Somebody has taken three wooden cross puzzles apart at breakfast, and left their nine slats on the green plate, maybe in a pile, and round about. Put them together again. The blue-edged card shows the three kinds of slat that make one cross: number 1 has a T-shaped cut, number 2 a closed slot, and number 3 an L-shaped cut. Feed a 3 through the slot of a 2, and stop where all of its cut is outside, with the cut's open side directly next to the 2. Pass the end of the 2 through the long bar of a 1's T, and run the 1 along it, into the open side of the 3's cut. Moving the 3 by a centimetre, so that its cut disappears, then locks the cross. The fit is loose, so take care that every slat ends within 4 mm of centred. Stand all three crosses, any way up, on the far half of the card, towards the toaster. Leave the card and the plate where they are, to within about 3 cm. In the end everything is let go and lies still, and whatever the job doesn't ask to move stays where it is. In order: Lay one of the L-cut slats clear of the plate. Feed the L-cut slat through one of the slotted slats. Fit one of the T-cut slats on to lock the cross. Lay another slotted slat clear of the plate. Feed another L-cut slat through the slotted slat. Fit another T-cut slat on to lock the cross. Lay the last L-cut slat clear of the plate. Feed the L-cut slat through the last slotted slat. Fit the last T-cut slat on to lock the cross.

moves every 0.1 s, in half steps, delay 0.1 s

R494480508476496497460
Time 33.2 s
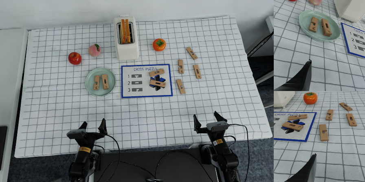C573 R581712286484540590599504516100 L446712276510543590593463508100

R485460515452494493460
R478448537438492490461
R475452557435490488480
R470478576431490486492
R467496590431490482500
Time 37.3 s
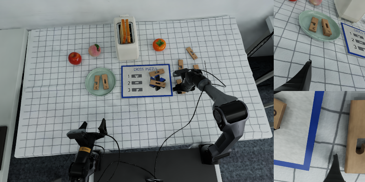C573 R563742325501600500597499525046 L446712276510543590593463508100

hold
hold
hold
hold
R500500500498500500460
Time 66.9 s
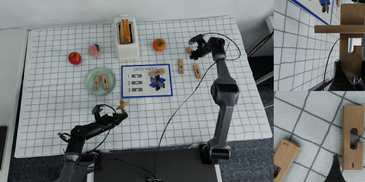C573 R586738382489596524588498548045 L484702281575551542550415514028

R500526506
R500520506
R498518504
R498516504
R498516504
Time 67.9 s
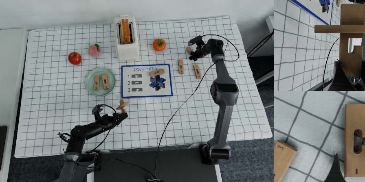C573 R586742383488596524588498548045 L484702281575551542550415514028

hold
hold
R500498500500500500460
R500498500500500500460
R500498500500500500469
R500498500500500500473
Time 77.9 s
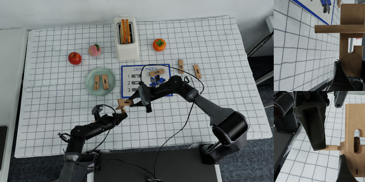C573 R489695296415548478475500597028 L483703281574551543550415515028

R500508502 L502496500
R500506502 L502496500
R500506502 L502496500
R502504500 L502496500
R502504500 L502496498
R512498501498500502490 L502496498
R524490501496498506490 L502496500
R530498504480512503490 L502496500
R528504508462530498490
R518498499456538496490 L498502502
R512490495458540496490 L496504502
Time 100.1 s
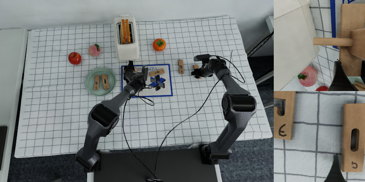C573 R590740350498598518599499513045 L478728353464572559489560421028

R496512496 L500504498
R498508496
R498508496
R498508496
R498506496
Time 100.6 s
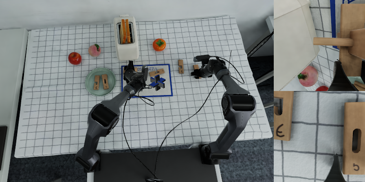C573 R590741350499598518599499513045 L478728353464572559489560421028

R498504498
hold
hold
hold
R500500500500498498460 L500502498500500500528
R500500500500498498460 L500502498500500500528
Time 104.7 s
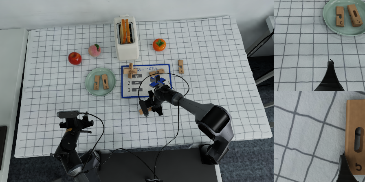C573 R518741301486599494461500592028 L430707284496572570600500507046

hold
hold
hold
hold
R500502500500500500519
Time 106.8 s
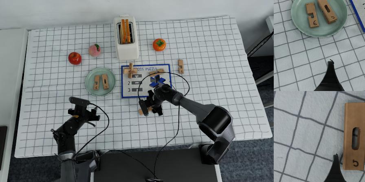C573 R517737301485599493462501592045 L443708293517582555596497473046

R534454578502564496500 L626534539467564516500
R541474586502570494500 L631542529469562518500
R545486587502574494500 L633544518475560521500
R547494587500574496500 L632548510477556523500
R553496585500574496500 L630552495481554525500
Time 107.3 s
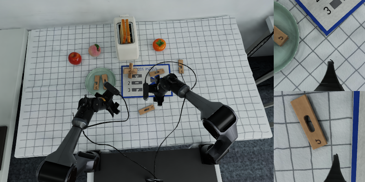C573 R523730316485599501505500600045 L470716301527593524575496434046

R555496585502574498500 L629554487485550525500
R559494584502576498500 L628556473489548525500
R559494582504576500500 L624556467493548526500
R564494580504576500500 L596556469495538522500
R568494580504574500500 L567558476497526516500
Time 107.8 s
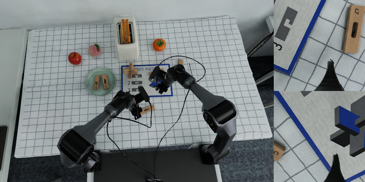C573 R534731331489599508555500584045 L497727297517598507547498412046

R570492580506574502500 L533538488499514510500
R572492580508576502500 L514518501502506506500
R576490576508576504500 L506504506
R578490577510576505500 L504500508
R582490575512574505500 L504500506
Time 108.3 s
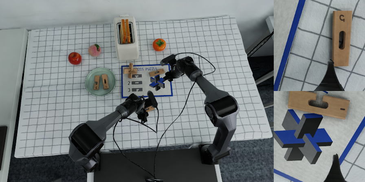C573 R549731345494599514590499545045 L502733293513599504539499408046

R584488573512574505500 L506500506
R571500560512562505500 L504500506
R557512549510548505500 L502500504
R534510532508528502500
R517502521506512500500
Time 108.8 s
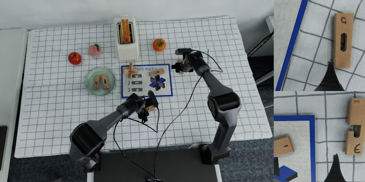C573 R562733355499598519600501502045 L503733294512599505539500408046

R507494514506504498500
R503490512506502498500
R503490512
R503492510
R501492510
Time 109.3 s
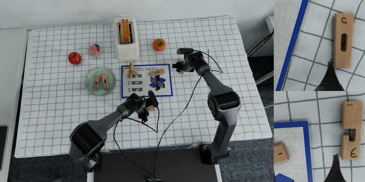C573 R564734357500598520600501498045 L503733294512599505539500408046

R500492508
R500494504
hold
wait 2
R500512502 L500516500500498498500
R500524504 L502528500
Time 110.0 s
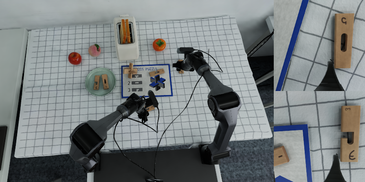C573 R564733358500598522600500498045 L503733294512599505539500408046

R500532502 L502534502
R502538498496500498500 L500534500498496498500
R504532494 L498524498
R504530492 L498522496
R502526492 L496522496
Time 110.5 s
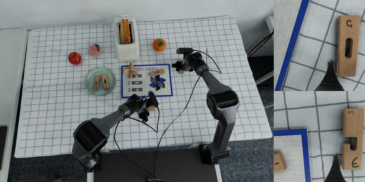C573 R564737359500597523600500498045 L504738295513599506539501408046

R502528492 L496524496
R502530492 L496524496
R502532492 L496522496
R503526490 L494516496
R503520490 L494512496
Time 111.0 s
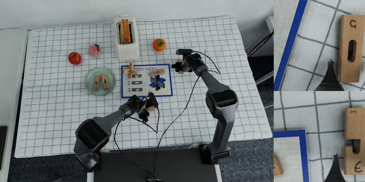C573 R564740359500597523600500498045 L504741295513599506540500408046

R503514490 L494508496
R502512492 L494508496
R503514490 L494508496
R503514490 L494506496
R502512492 L496504496
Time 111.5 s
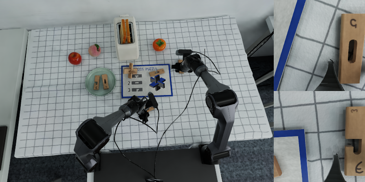C573 R564741359500597523600500498045 L504742295513599506540500408046

R500508496
hold
hold
hold
hold
R500498500500500500460 L500500502500500500460
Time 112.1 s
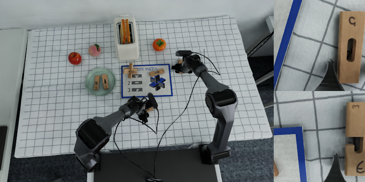C573 R564742358501598522600500498045 L504742294513599505540499408046

R500500500500500500460 L500500502500500500460
R500500500500500500469 L500500502500500500468
R500500500500500500473 L500500500500500500472
R500500500500500500473 L500500500500500500472
R500500500500500500473 L500500500500500500472
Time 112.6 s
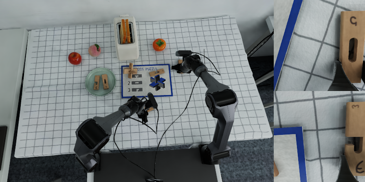C573 R564742358501598522600500498028 L504742294513599505540500408028

R500468500 L500470500
R500438500 L500440500
R488408491502488500490 L495416522512504499490
R477384487506476502490 L488404543524508497490
R456382471512454503490 L475412579546516497490
R438388458514436505490 L466418602560522497490
R431398446516426505490 L466418610570530498490
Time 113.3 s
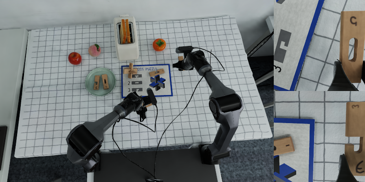C573 R561726356498597525599499513028 L501729301515597517536511407028

R431406438516424503490 L466418604572532498490
R436412432518424501490 L469410590572536502490
R438412430520426501490 L473404583572536504490
R442414427524426501490 L478398567570538506490
R444414425526426501490 L483394557570540506490
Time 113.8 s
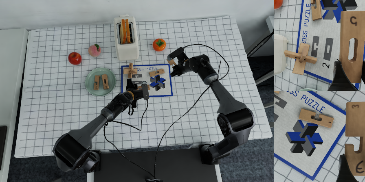C573 R549708345482593531579496561028 L494714321524580555516553417028

R446418423528426502490 L488392539570540508490
R448418423530428502490 L492390528570542510490
R453422419534430502490 L499390512567542512490
R455422415536430502490 L502392500565542514490
R459426414538430502490 L507398482565544516490
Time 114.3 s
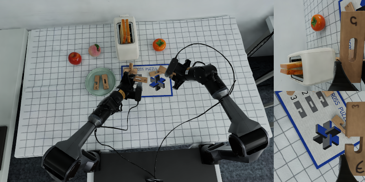C573 R540693329465587535541481589028 L492695329539551576492584447028

R461426416540432502490 L512404471565546518490
R465430414544434503490 L517412453563546518490
R467432414544434503490 L519418441561548520490
R471434412548436503490 L522428427559548521490
R473436412548438505490 L523436417557550521490
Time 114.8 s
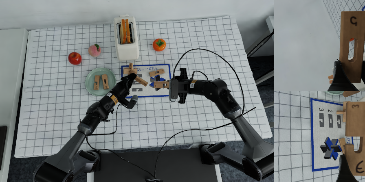C573 R533681312448577536496456590028 L493678322559525577471595491028

R481454439534458504490 L526452403557552523490
R488470467518478505490 L526462393555554523490
R493484488506494504490 L530474388551552525490
R494488494502498504490 L531484384547552525490
R494488494 L541484418535538518490
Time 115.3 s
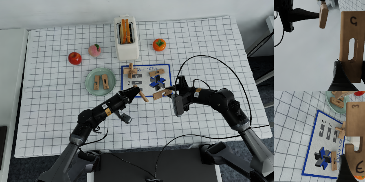C573 R531675304440571536477441578028 L498669303581510558463585537028

R494488496 L551484453521526511490
R496488496 L537486480512512505490
R496492498 L520486495506504502490
R498494498 L506490504
R498496500 L504490506
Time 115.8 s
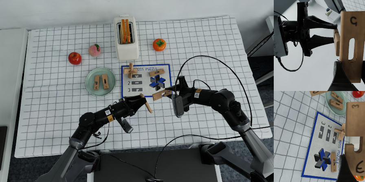C573 R530674303438570536478441578028 L505668295588510546464577553028

L504492504
L504492504
L504494502
L502496502
hold
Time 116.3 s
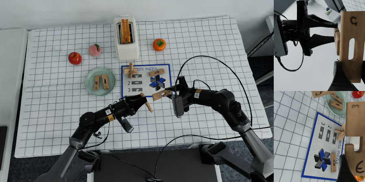C573 R530674303438570536478441577028 L505667295588509547464576554028

hold
hold
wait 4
R486502491
R473504484500498500490
R471504482
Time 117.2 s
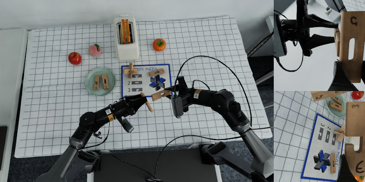C573 R528673302437569536478440577028 L505667295588509547464577553028

R477506485
R486508493
R492510500
R492512498
R490514497
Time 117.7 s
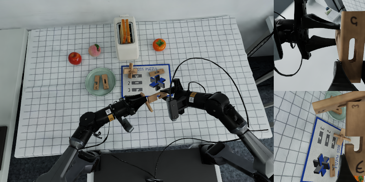C573 R525673300438569537478439576028 L505667296588509547463577553028

R490518497
R488520497
R488522497494498500490
R488524497492498500490
R493522490494498496490
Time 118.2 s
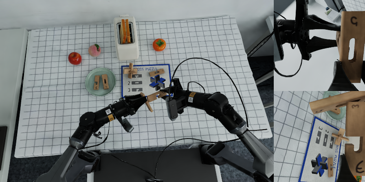C573 R524673301438568538478438575028 L505667296588509547463576553028

R497520484496498494490
R499518478499500490490
R501516474501498488490
R501514476498498492490
R501514480498496494490
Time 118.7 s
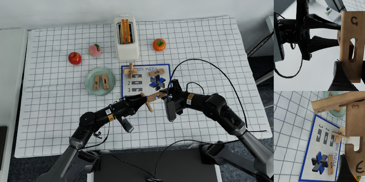C573 R524674301441569541478437575028 L505667295588509547464577553028

R499514482496496496490
R499514482496496496490
R499516484496496496490
R499516484496494496490
R497514486496494496490
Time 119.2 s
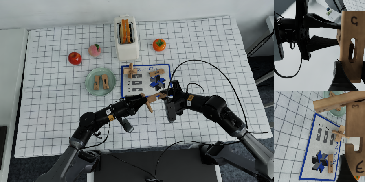C573 R524674300441570541477437574028 L505667295588509546464577553028

R500510492
R502504496
R504504500
R504504500
R504504500
R504504500
R504502500
hold
R494494506509494488490
R485484509519486479490
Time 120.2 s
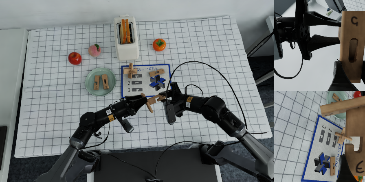C573 R524675298441571539475438574028 L506667295588509546464577553028

R479480511519482477490
R477484513517480479490
R476492505509486488490
R476494501506492494490
R478496499504496496490
